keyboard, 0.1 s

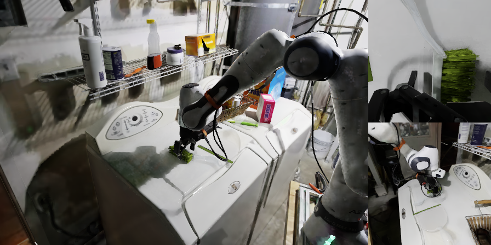R 37 655 844, 0 100 0, -64 0 -77, 85. Camera 673, 2 50 87, 100 -4 0

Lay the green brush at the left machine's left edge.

-
